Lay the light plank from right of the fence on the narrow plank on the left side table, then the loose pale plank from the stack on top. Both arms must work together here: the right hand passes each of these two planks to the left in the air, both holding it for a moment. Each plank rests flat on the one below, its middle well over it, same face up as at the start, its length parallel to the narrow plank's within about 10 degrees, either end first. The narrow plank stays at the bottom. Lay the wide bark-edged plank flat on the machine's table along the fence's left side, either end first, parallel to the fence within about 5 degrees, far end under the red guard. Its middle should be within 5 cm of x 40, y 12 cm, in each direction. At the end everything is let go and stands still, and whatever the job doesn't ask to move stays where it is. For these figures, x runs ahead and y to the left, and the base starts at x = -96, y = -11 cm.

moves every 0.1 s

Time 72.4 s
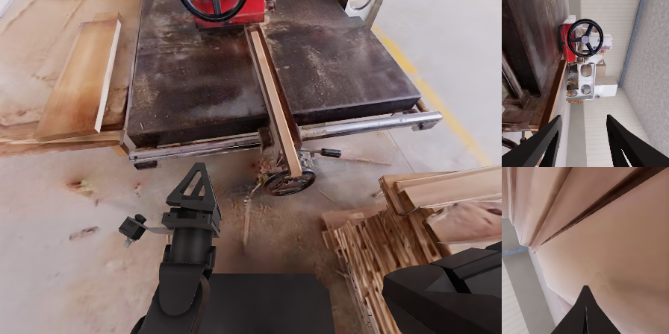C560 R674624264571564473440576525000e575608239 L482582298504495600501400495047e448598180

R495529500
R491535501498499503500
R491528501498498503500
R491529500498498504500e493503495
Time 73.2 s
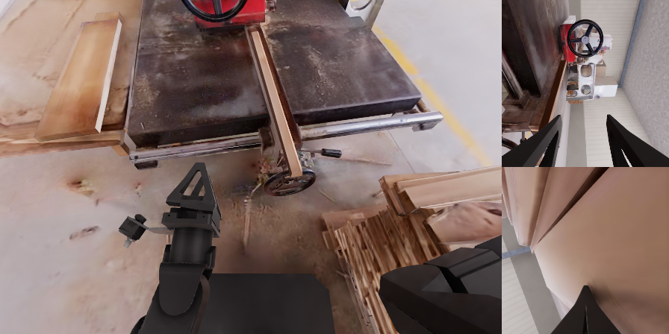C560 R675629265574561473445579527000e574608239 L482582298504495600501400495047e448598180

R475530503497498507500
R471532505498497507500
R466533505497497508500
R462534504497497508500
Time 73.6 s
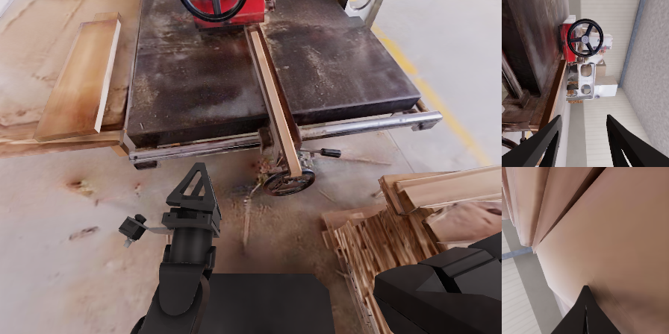C560 R674629266575560473446580528000e572608239 L482582298504495600501400495047e448598180

R460535503497497508500
R458535501497497509500
R457536500496497510500
R457538499496497510500
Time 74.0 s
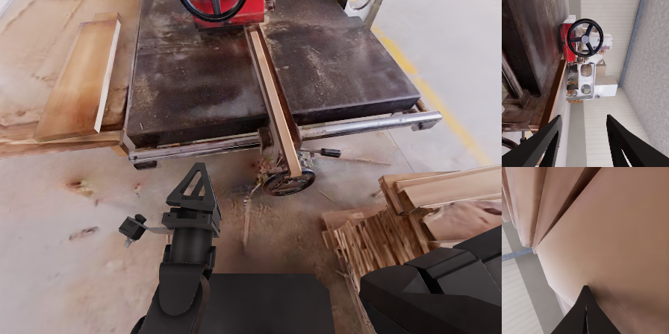C560 R667629266576560473447580529000e565609239 L482582298504495600501400495047e448598180

R457540498496497509500
R456540497496496510500
R455540497495496511500
R450544496495496512500e467503485
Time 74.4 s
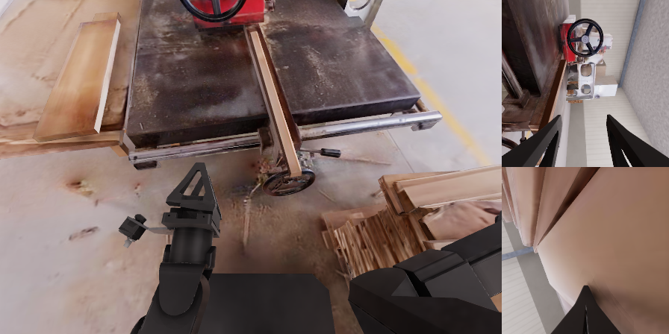C560 R662629266577559473448581529000e561609238 L482582298504495600501400495047e448598180

R450541498496497511500
R457541497496497511500
R461542497496497512500
R464542497495496512500
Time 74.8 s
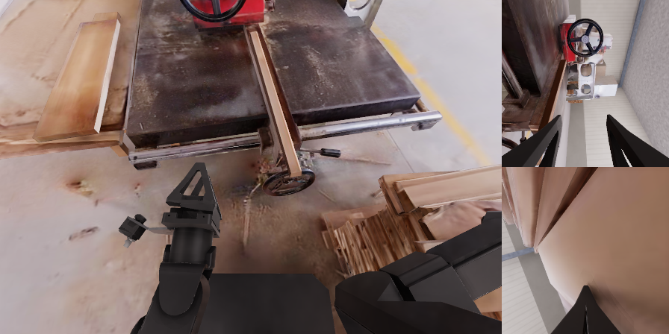C560 R656629266577558474449581529000e555610236 L482582298504495600501400495047e448598180

R464542497495496512500e484502482
R463542497495497512500e484501481
R463543495494496512500
R462542497495497512500
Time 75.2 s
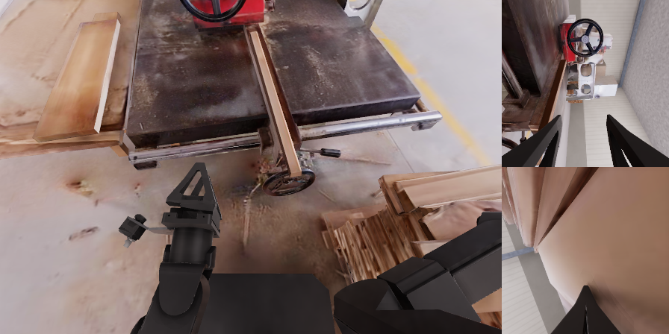C560 R654629266577558474449581529000e555610233 L482582298504495600501400495047e448598180

R462543497496497512500
R465543497495497512500
R467544497495496512500e486501486
R468544497495496512500e487501486
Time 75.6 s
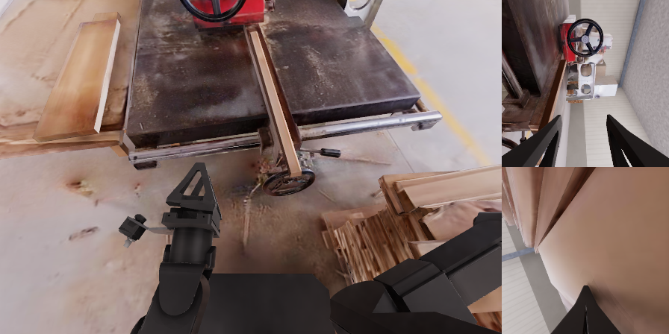C560 R653629266577558474450581530000e553610232 L482582298504495600501400495047e448598180

R469544496494497513500
R500500500500500500500
R500500500
R499502500
R498503500
R498503500
R499502500
R499502500
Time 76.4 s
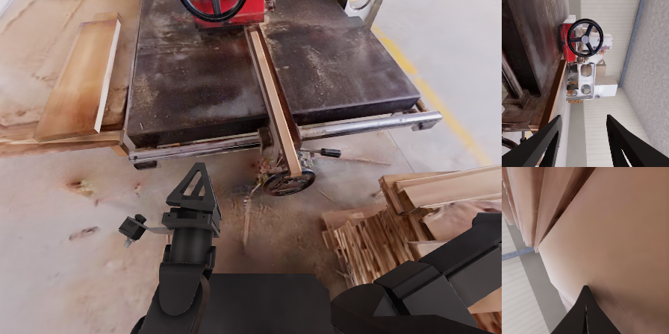C560 R652629266577558474450581530000e553610231 L482582298504495600501400495047e448598180

R499503499
R499503499
R499503499
R499503499
R499503499
R499503499
R499503499
R499501499499500500500e500501497
R498496499497498497500e502501490
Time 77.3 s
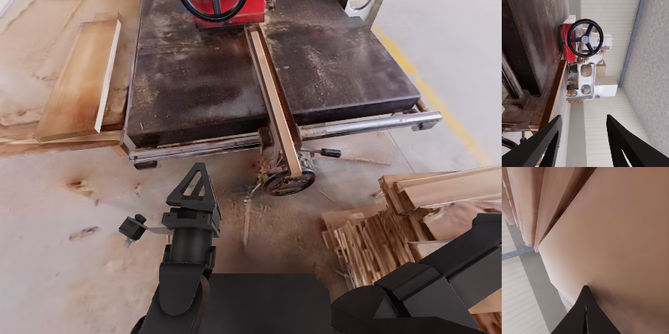C560 R652629266578557474450582529000e554610229 L482582298504495600501400495047e448598180

R496490499494496493500e503502480
R493483501493494488500e505501471
R489478505493492485500e507500464
R481476508493489484500e509498459
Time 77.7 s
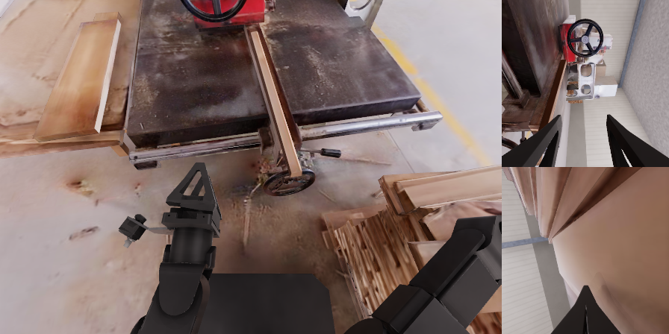C560 R648625265587542475460590515000e556610217 L482582298504495600501400495047e448598180

R472477511494486484500e510495455
R463480511495485485500e510492452
R454483509497483486500e510488451
R447487506499482489500e510485451
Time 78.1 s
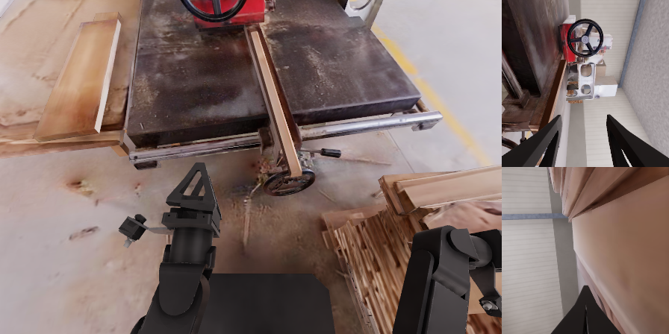C560 R631620267597524491476597502000e558606196 L482582298504495600501400495047e448598180

R441492500500482493500e509483452
R438494495502483496500e509481456
R439495490503484499500e508480460
R442496488504486502500e506480465
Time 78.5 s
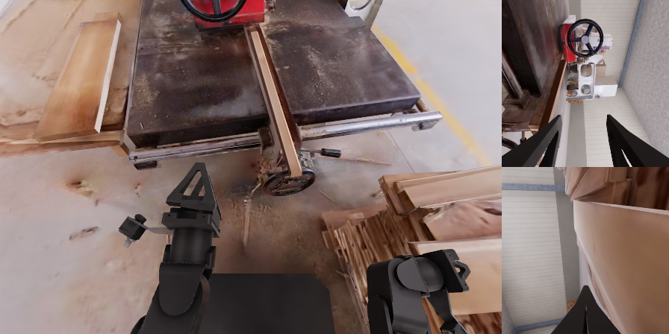C560 R609620263597520510480598498000e560599179 L482582298504495600501400495047e448598180

R449495485504489503500e505482471
R458494488504490503500e504485477
R469493490503493503500e504488483
R482493496503496502500e504494491
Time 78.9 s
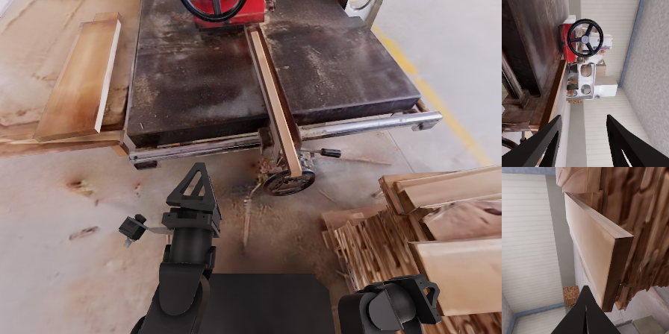C560 R590621254594527522474596497000e561591169 L482582298504495600501400495047e448598180

R494492503503497500500e504499498
R501492506503499499500
R502493505503499499500
R501494505503499499500
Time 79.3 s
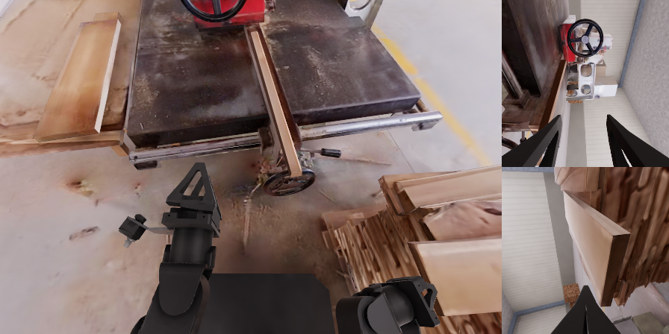C560 R589621254594527523473596497000e561591168 L482582298504495600501400495047e448598180

R501494505
R501494505
R501495505
R500497504
R500499502
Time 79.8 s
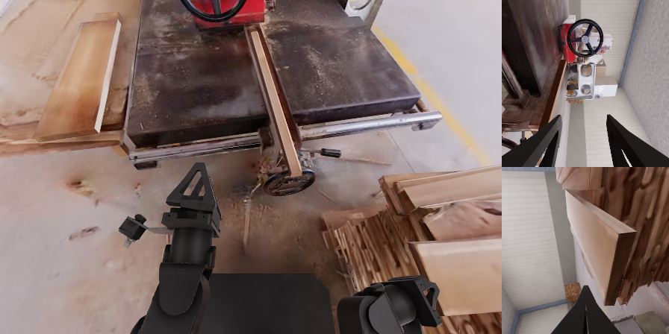C560 R589619255594526523474596498000e561591168 L482582298504495600501400495047e448598180

hold
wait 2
R500509501500500494521
R500518500501500489521
R498535498497501489537
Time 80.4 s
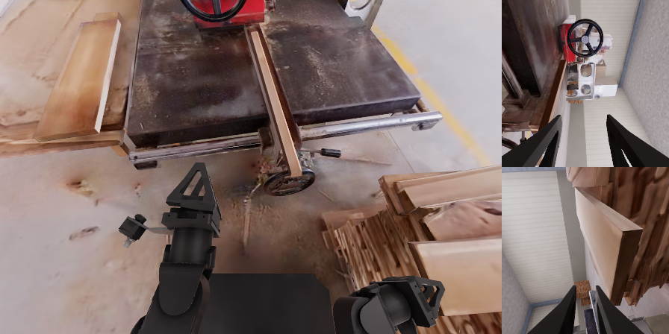C560 R589620255596514525485599503025e561592170 L482582298504495600501400495047e448598180

R498537498496501488523e485512515
R502532498496501491521e485510513
R504528495496503494511
R510516497498502494506
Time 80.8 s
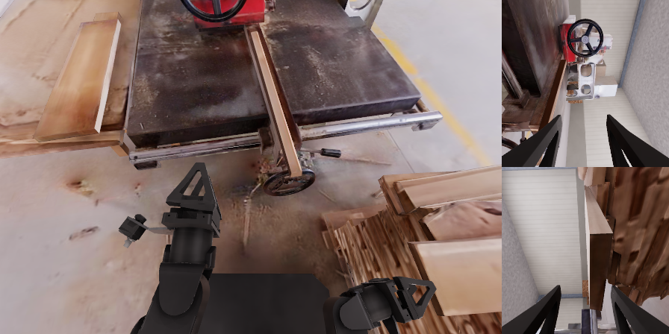C560 R590628256597502525498600502051e559595174 L482582298504495600501400495047e448598180

R516512499498502497500
R521507499498501498500
R526505499e505501501
R528504500e506501501
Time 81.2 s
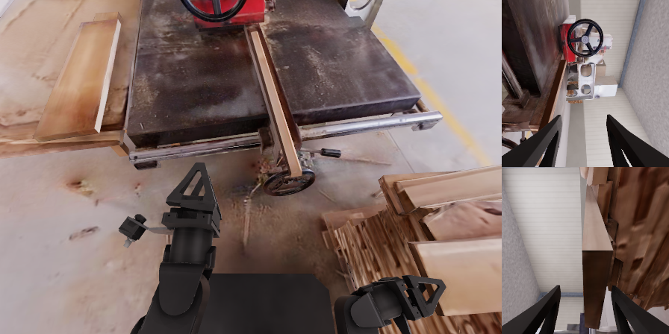C560 R597630256597499526500600501052e562596175 L482582298504495600501400495047e448598180

R529505498499503500500
R530503501
R532503501
R520503499499502499481
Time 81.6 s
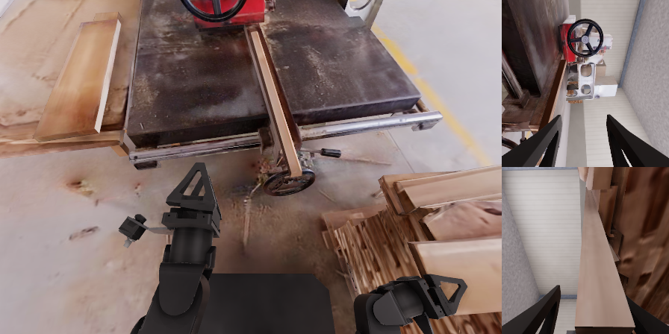C560 R606630257597499525500600501052e567595175 L482582298504495600501400495047e448598180

R508504498499502500481
R502506498499501500491
R502504498
R502504498
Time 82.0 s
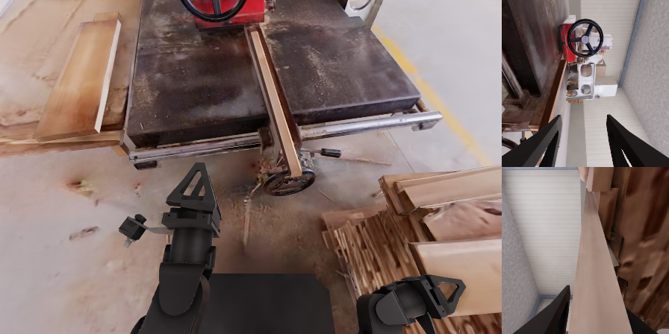C560 R608630256597499525501600501032e568595176 L482582298504495600501400495047e448598180

R502503499
R502503499499501500468
R502502499500501500468
R501500499501501500481
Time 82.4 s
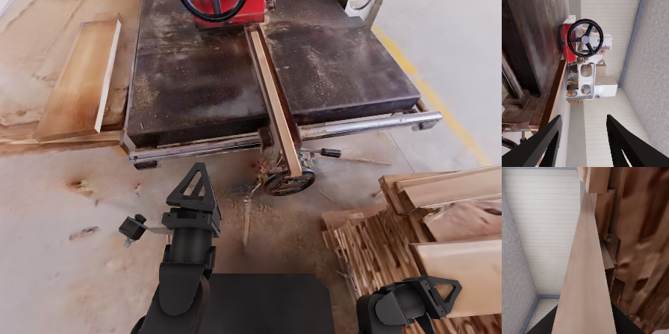C560 R608631256597499525501600499021e568596176 L482582298504495600501400495047e448598180

R501499500501501500481
R501499501500501500481
R499489500500500498490
R498479499501500496490
R496470498502500495490
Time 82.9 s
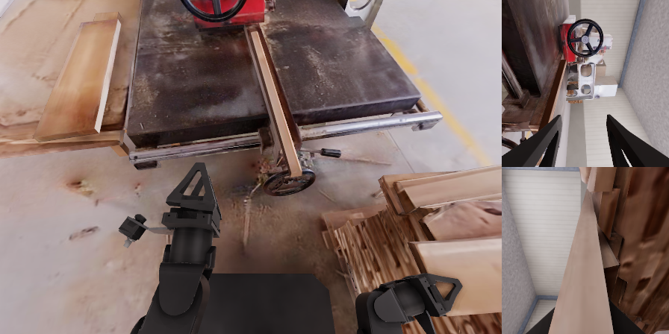C560 R607629257597499524502600498021e567595175 L482582298504495600501400495047e448598180

R496462500503500494490e490494488
R498454501504499494490e492492486
R499447502505500495490
R500441503505499495490
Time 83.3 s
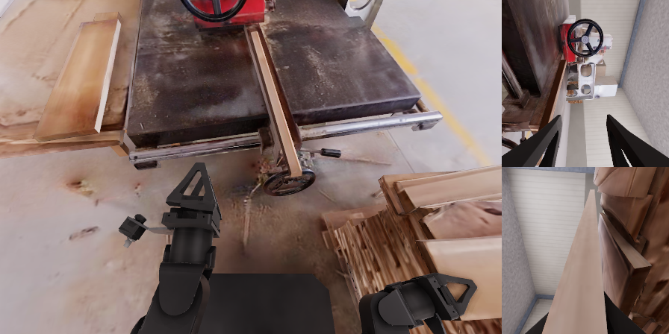C560 R605617256597496523505600495021e563593171 L482582298504495600501400495047e448598180

R500438503506499495490
R500455502506499496490
R501472502506499497490
R501486500503499497490
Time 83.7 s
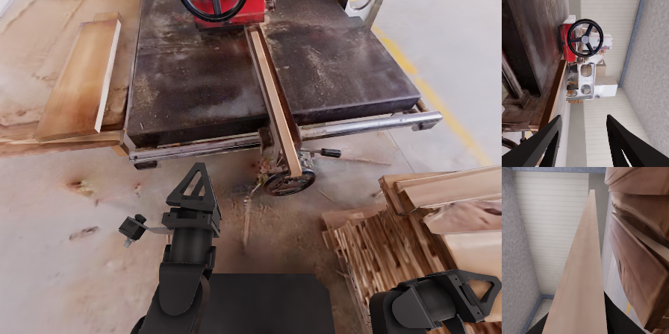C560 R605607256597494523506600498021e563591168 L482582298504495600501400495047e448598180

R501488500503499497490
R501488500503499497490
R501489501502499497490
R501490501502499498490
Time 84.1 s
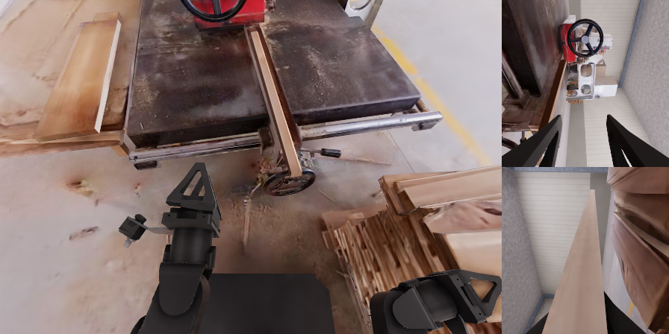C560 R605605256597493523508600500021e563591168 L482582298504495600501400495047e448598180

R501493501
R501496500
R501498500
R501499501
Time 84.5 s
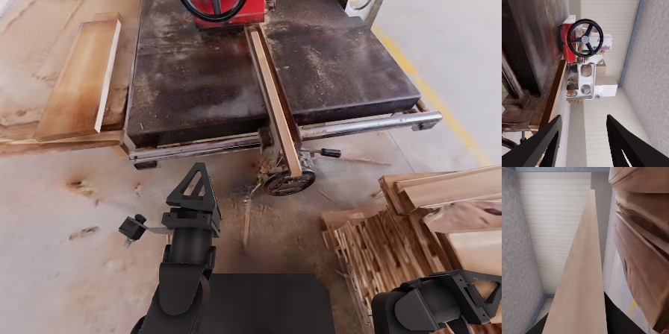C560 R605604256597492524508600500021e563591168 L482582298504495600501400495047e448598180

hold
hold
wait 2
R490494510500494500490
R480488520500487500490
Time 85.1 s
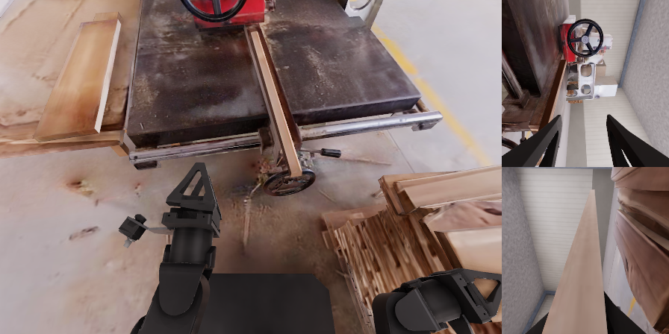C560 R605604257596491526509600499021e563590168 L482582298504495600501400495047e448598180

R477487522502486501490
R475489521501487501490
R474488522500487501490e518502505
R476488520502487502490e520502506
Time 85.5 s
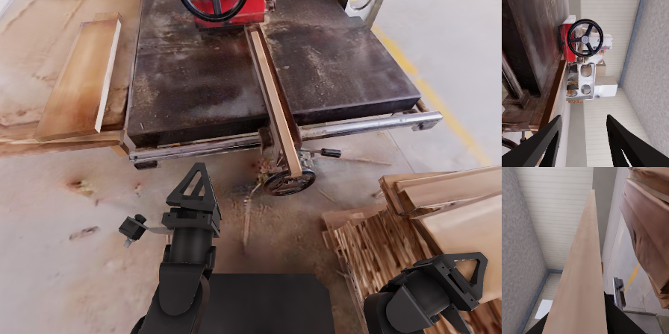C560 R595598266588491546510600500021e568590168 L482582298504495600501400495047e448598180

R476486523502485501490
R474486523501486502490
R476487520502488502490
R474485523503487502490
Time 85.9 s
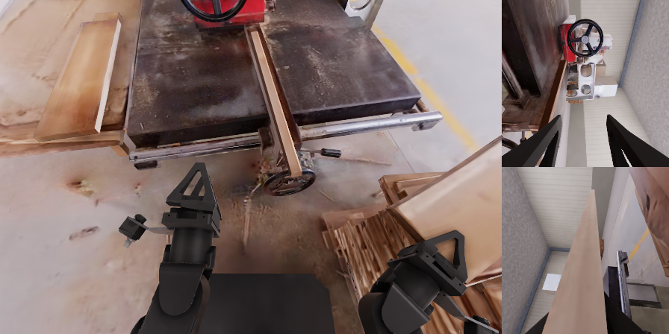C560 R586594274577493563509600500021e573590169 L482582298504495600501400495047e448598180

R472483526503486502490
R474484524504488502490
R473483523504487502490
R471484524503487502490
